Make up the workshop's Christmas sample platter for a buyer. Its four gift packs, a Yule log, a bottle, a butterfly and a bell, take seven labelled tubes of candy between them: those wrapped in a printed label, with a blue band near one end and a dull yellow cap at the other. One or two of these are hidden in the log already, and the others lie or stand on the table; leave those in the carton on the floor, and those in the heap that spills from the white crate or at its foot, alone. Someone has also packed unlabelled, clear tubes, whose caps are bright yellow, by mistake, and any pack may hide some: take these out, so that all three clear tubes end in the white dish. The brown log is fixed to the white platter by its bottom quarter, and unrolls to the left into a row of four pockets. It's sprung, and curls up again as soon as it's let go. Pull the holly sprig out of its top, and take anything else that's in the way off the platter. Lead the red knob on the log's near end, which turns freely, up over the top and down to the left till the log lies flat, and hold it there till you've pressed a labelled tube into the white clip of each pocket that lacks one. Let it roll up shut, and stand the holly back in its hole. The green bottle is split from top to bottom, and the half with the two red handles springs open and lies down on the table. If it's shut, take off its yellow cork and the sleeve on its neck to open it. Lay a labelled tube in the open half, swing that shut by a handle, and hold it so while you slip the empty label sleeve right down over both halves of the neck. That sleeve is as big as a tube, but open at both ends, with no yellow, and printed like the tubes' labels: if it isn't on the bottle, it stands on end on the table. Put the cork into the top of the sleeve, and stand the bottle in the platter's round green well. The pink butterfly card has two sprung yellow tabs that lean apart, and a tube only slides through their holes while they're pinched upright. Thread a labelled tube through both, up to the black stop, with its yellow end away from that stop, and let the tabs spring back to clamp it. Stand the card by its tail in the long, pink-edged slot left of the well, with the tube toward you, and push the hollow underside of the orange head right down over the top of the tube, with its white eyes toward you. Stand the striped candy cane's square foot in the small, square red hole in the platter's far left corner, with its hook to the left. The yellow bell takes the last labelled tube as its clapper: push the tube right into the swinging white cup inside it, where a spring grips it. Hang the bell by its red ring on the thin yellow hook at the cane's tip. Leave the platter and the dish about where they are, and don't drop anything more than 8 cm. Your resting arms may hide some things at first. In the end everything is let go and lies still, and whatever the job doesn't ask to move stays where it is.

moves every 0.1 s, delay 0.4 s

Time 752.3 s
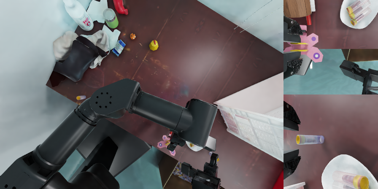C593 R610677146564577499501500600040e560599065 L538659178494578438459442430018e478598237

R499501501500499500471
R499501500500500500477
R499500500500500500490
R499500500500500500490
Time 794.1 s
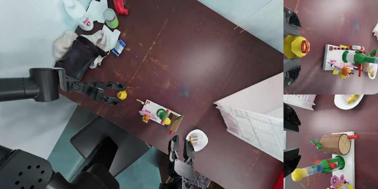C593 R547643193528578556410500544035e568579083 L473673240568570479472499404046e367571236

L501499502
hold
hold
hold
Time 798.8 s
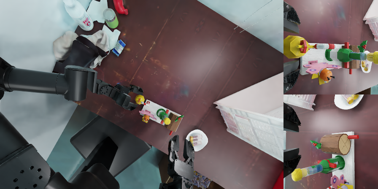C593 R547643193528578556410500544035e568579083 L498674233566570471458501409058e380589249

L476471506
L459476504
L445481502
L449491501
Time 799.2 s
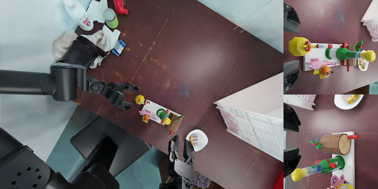C593 R547643193528578556410500544035e568579083 L492665235566570471458501409058e374581245

L462495500e489470472
L482497498e497483487
L493501499
hold
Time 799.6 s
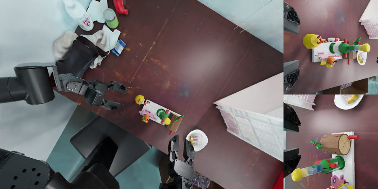C593 R547643193528578556410500544035e568579083 L475656237566569471458502409058e364567232

hold
hold
hold
hold
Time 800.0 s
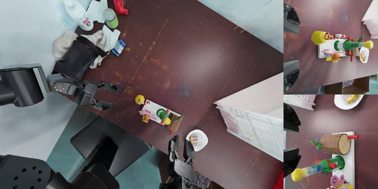C593 R547643193528578556410500544035e568579083 L468655237566569471459501409058e362561226

hold
hold
hold
hold
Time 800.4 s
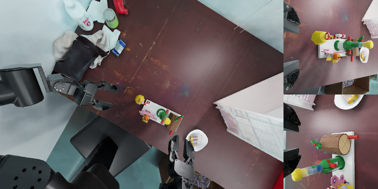C593 R547643193528578556410500544035e568579083 L468655237566569471459501409058e362561226

hold
hold
hold
hold
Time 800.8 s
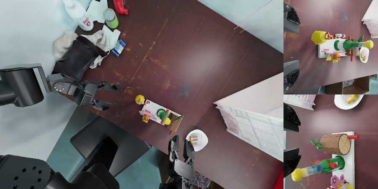C593 R547643193528578556410500544035e568579083 L468655237566569471459501409058e362561226

done
